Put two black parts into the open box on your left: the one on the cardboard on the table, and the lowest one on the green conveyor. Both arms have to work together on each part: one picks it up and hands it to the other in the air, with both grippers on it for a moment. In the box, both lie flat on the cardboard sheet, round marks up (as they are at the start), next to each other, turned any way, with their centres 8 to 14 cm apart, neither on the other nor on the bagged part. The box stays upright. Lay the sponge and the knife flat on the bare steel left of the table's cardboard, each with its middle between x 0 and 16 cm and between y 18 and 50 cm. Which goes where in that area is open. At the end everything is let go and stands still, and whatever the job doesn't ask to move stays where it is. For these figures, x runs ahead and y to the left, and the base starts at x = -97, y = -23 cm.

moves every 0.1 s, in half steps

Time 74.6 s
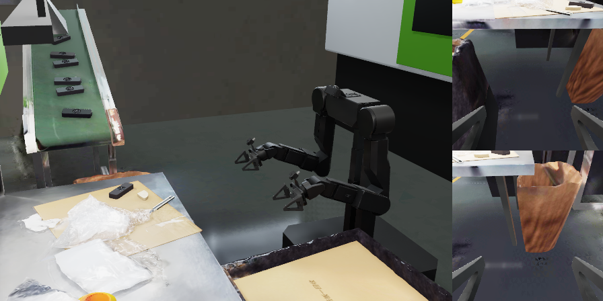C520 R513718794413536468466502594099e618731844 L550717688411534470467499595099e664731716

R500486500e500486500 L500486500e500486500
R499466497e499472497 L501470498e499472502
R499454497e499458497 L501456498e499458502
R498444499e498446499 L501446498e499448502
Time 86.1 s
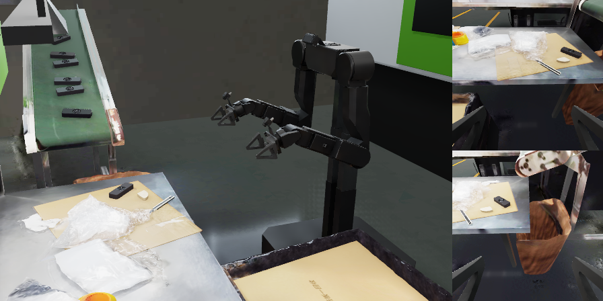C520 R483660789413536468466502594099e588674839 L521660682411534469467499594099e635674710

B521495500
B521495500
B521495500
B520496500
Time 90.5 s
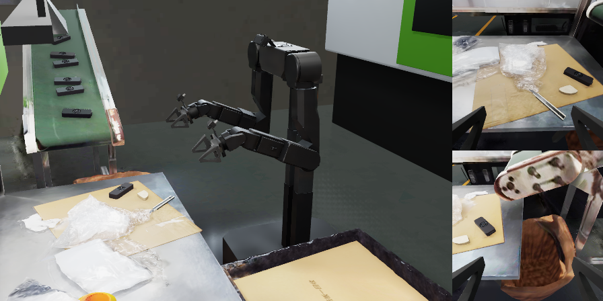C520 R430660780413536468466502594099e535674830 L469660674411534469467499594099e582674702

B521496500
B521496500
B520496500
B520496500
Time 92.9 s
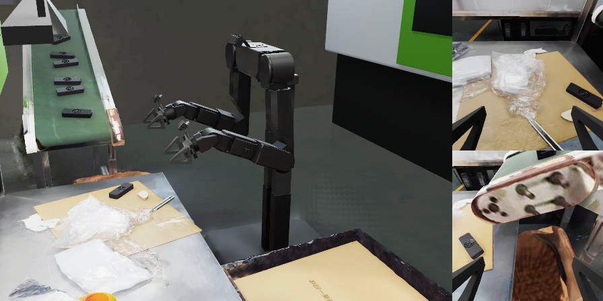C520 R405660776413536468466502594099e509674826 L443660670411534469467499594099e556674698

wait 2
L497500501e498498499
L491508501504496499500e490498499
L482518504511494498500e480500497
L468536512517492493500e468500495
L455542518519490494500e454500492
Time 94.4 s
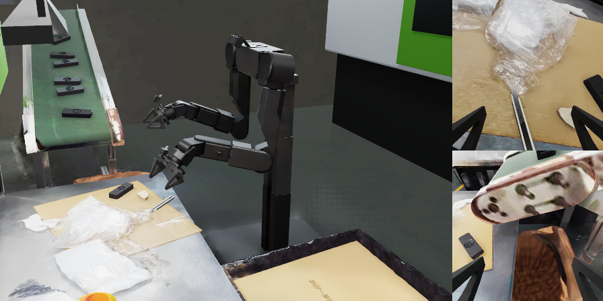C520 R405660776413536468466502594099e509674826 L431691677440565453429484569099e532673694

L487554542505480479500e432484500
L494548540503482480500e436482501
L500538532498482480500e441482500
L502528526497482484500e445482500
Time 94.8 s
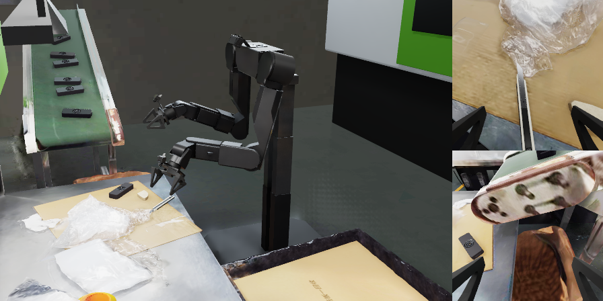C520 R405660776413536468466502594099e509674826 L434701681458573446417493555099e522670693

L501516522496484488500e451482502
L500510519495490490500e459484503
L498504512494492492500e469488504
L494500511497496497500e477490505
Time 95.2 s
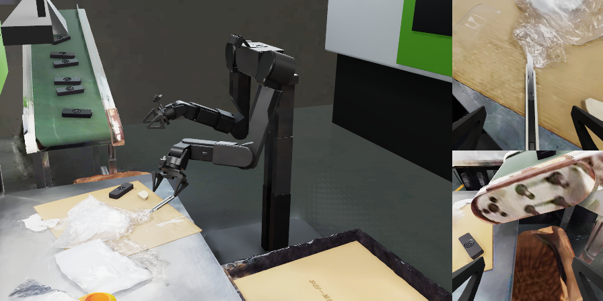C520 R405660776413536468466502594099e509674826 L436704683469574441412500547099e516668693

L488494511e483492505
L488492511
L488490509
L487490508
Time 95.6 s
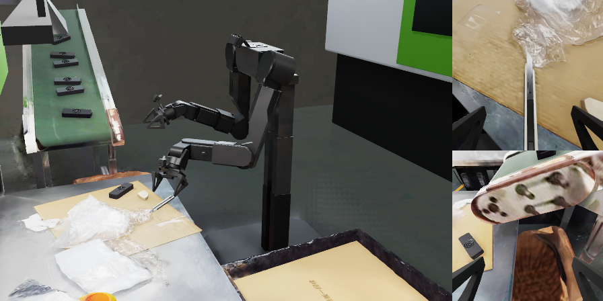C520 R405660776413536468466502594099e509674826 L436704683469574440412501547099e515668693

L489492507
L496496505
hold
hold
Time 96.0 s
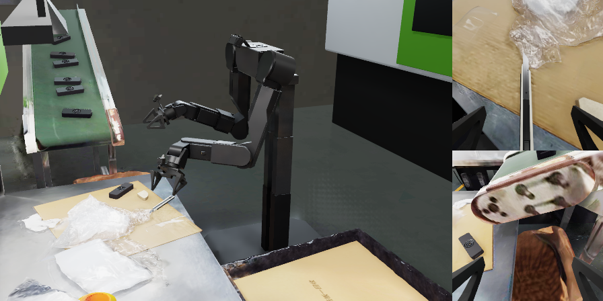C520 R405660776413536468466502594099e509674826 L435703684468573440412500547099e514668694

hold
L500502500
L501504498
L503510499501498498480
L503514497501498498480e513510530
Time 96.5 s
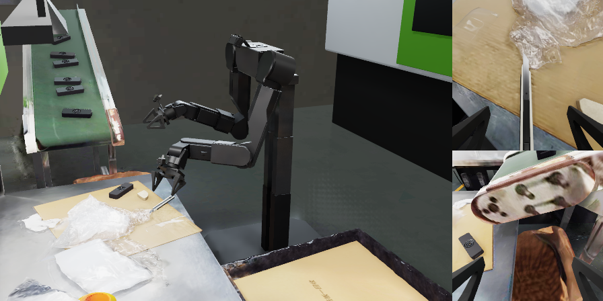C520 R405660776413536468466502594099e509674826 L435703684468573439412501547089e514668694

L503518497503498499471e515512535
L516526497505494498482
L520530496504496495490
L517524493502496494489
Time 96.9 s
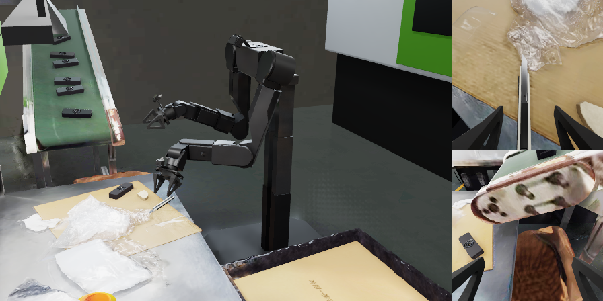C520 R405660776413536468466502594099e509674826 L433705683468573439411500547056e515669698

L513522498503498497489
L511520500503498497489e512506519
L513518500
L515520501
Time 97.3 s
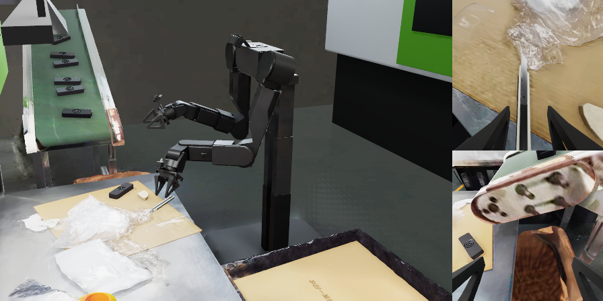C520 R405660776413536468466502594099e509674826 L433707682468573439411500546043e516669700

L515522499
L516526497
L516528501
L516526503
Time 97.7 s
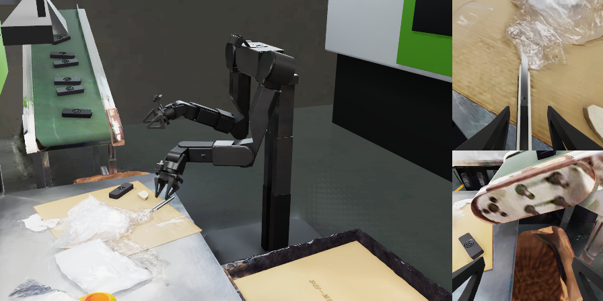C520 R405660776413536468466502594099e509674826 L433709682468573439411500546043e516670701

L516526503
L515526501
L515528501
L516526501
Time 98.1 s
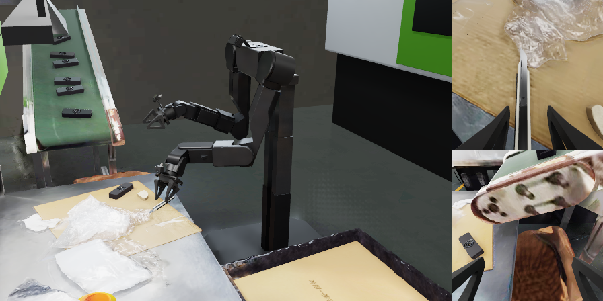C520 R405660776413536468466502594099e509674826 L433711682468573439411500546043e516670703

L516526501
L516526501
L516526501
L516520503
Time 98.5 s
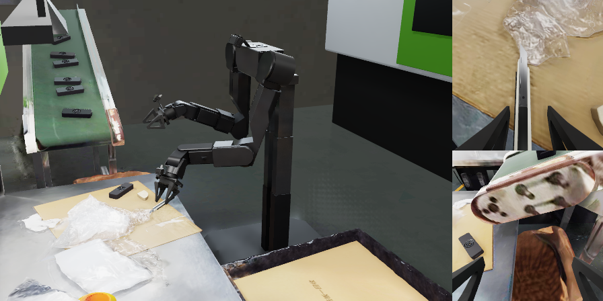C520 R405660776413536468466502594099e509674826 L433714682468573439411501546043e516670704

L516514503e505498491
L514512503503498499460e505498491
L500500500500500500460
L500500500500500500472
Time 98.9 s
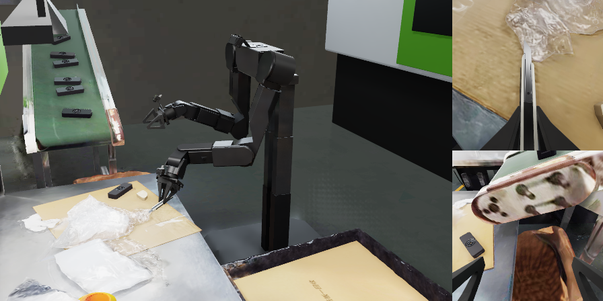C520 R404660776413536467466502594099e509674826 L433714683469573439411500545017e516670704

L502502501500500500484
L503502497500500500484
L505488498501500498484
L503474497
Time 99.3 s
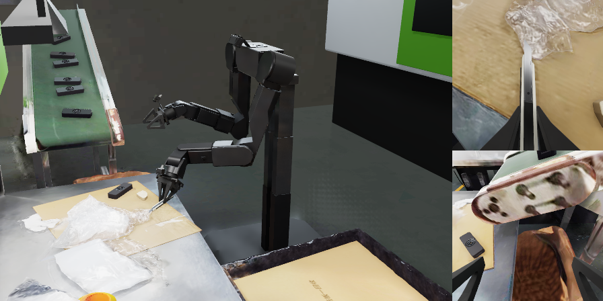C520 R404660776413536467466502594099e509674826 L434714685470574440411500545017e516670702

L503438486
L505406461497498503490
L507402407493496508490
L513418379492496510490e529486413
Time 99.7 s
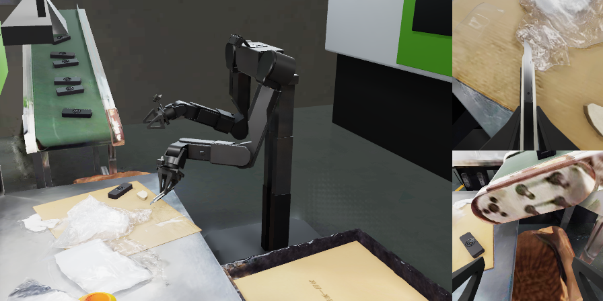C520 R404660776413536467466502594099e509674826 L435701678472575440410501544017e515667691

L536452360492494506490e558496431
L551488365501492503490
L563504361501492498490
L565496351496492499490
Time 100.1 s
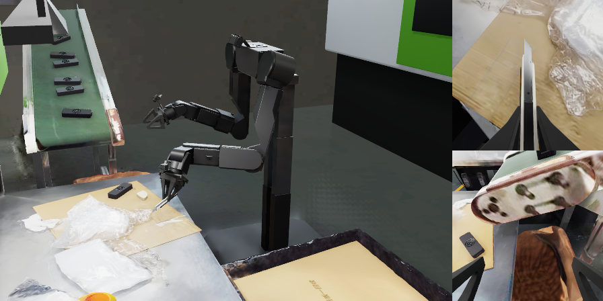C520 R404660776413536467466502594099e509674826 L442699654473576440409501542017e524666679

L558486353496492501490
L558488357496492501490
L558492359496492501490
L561494356496490499490
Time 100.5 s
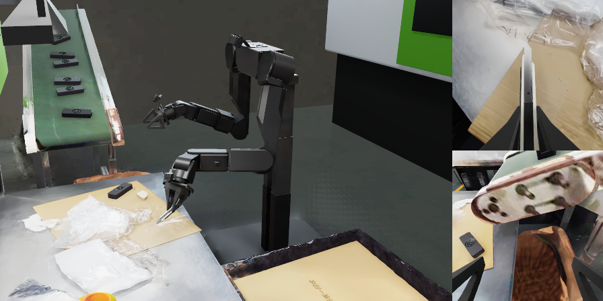C520 R404660776413536467466502594099e509674826 L449698630473575440408499540017e533662668

L566498354497490497490
L569498350497490497490
L569496350497488497490
L567494350495488496490
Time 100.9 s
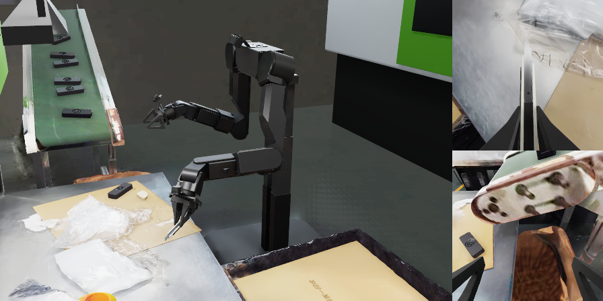C520 R404660776413536467466502594099e509674826 L459699606476576439407500537017e539657659

L563490350497490497490
L558482347496488499490
L562490348494486498490
L561506356496488499490
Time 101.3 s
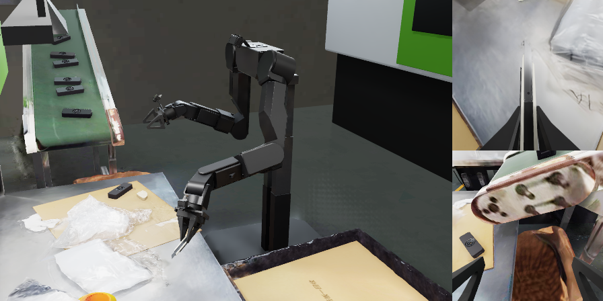C520 R404660776413536467466502594099e509674826 L466700581477574437406500535017e539650651

L553540398499490497490
L550564429501488496490
L535566468503492497490
L527554484503492497490
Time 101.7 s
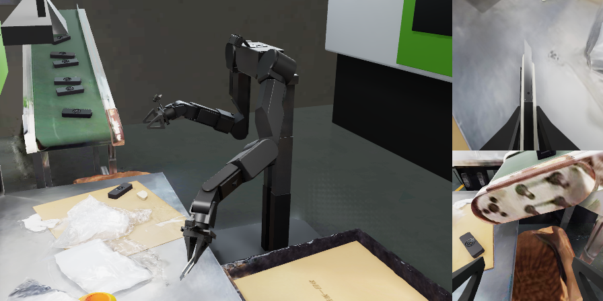C520 R404660776413536467466502594099e509674826 L472708568480573435405502531017e534645647

L509542499
L501534504
L502514501
L503502497
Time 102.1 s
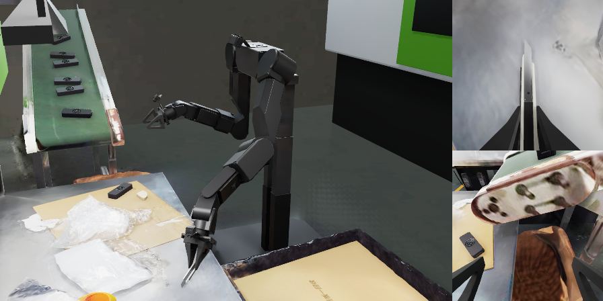C520 R404660776413536467466502594099e509674826 L473714569481574436405502531018e530644648

L500500500500500500490 B500500500
L500500500500500500490
L494496500
L496496501
L497498501500500500526
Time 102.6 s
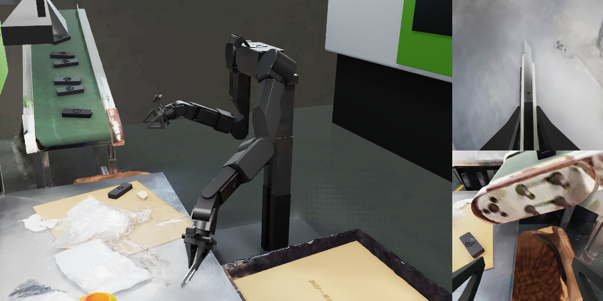C520 R404660776413536467466502594099e509674826 L473715568481574435405502530018e530644648

L497496501500500500526
L497498501500500500522
L496496501499502502505
L495498502
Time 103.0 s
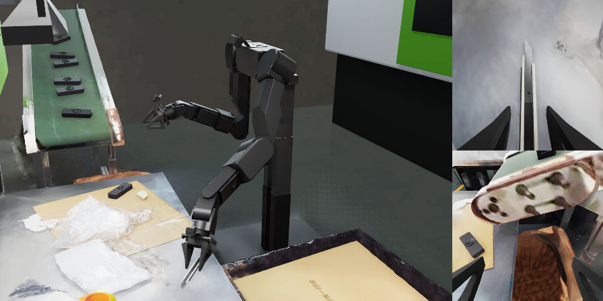C520 R404660776413536467466502594099e509674826 L473715568481574435405502530041e530644648

hold
hold
L500484500
L500470500
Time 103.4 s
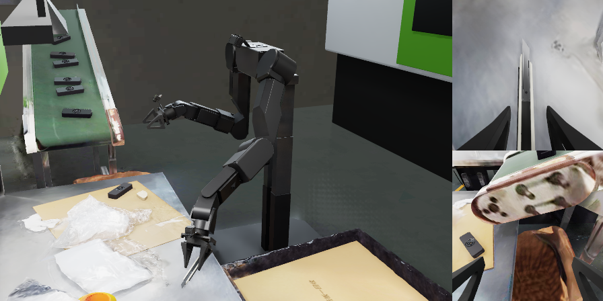C520 R404660776413536467466502594099e509674826 L472714569481575436405502531041e531645648

L495434507
L497408514
L476408545491516501507
L459414568490526505507
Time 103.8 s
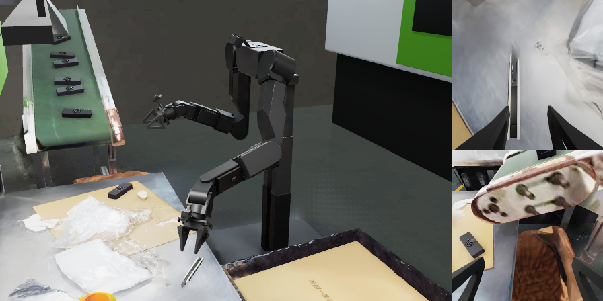C520 R404660776413536467466502594099e509674826 L468702578478576439406501534045e538649650

L450450599492530504510
L450478614493528502507
L442492624497528501510
L437502639501530503507
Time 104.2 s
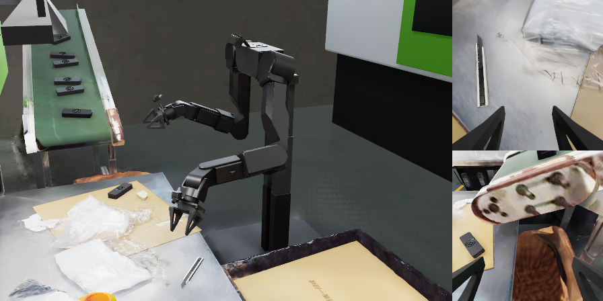C520 R404660776413536467466502594099e509674826 L458698599467574441413501550056e543653654

R497484501501502503500 L442502634499528502509
R496470501502502505500 L449500628500526500506
R491440501505504510500 L446500629500526500510
R487408502507508515500 L446500629499526502507
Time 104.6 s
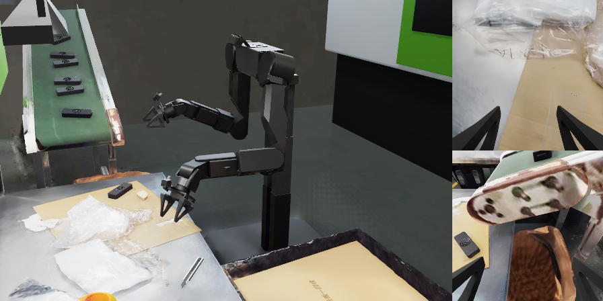C520 R404659778412537471468499595099e508674826 L448698620459574446422502562065e541658660

R470374496508510524493 L449504633502528501510
R460364486510508527493 L452506631500526500507
R434386477512510515491 L452504630500526500509
R413408471515512501495 L449506633502526501506
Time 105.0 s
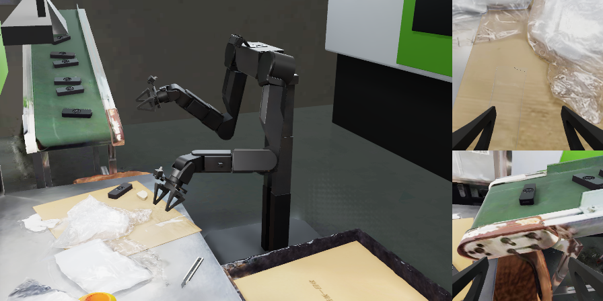C520 R393635778405528484479484596089e489672819 L437700648450574455435502576077e535662668

R391452462514512486493 L447498628499526502509
R382488456513514475500 L445496627501526503507
R379520453513514469494 L440488623501526503510
R380526449512510470500 L439488621499526502507
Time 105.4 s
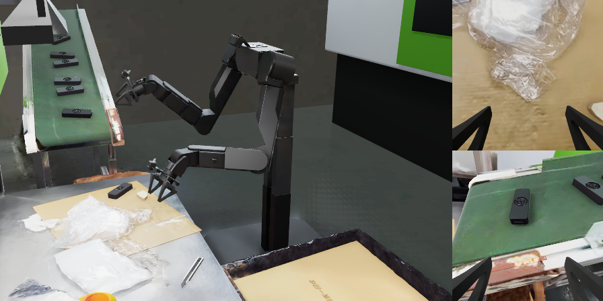C520 R371631772410543497486478597081e465661807 L427701672443574465448500586087e527665676

R384530455512510470495 L441494619499524502509
R389532459512512470500 L447502615498522499506
R408528461511510474500 L461506594498520499507
R425526465510506478500 L465504575498516499505
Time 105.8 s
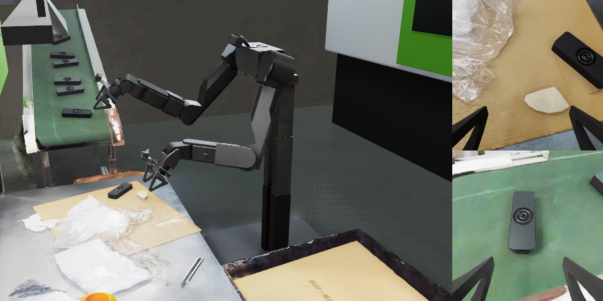C520 R351634766418557507490473596078e449648798 L417700695438574475462499592096e518666684

R451522476507504486500 L478504543498510499505
R466516482506502489500 L483502530496508499500
R484510486504500495500 L492502512
R493500489 L496502501
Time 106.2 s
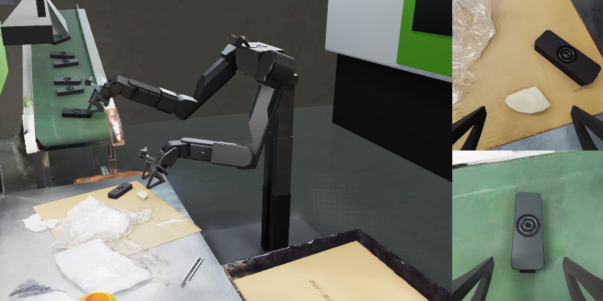C520 R345637764422561511490471595078e444642795 L414701700437574477465500594098e515666686

R501496492e495492502 L497500497
R501494490
R499494491 L497498497
R498494499 L499498497
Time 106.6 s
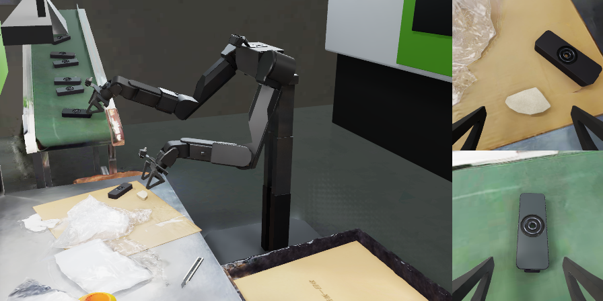C520 R345638763421561510490471595078e444641795 L414701700437574477466500594098e515666686

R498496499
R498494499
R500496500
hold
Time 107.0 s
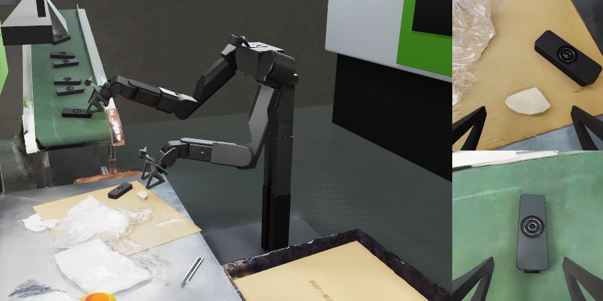C520 R345637762421561510490471595078e444641795 L414701700437574477466501594098e515665686

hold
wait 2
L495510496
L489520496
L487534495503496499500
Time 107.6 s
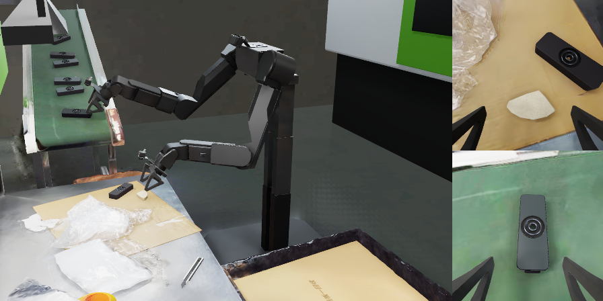C520 R345637762421561510490471595078e444641795 L413702699436573475466503594098e514665686

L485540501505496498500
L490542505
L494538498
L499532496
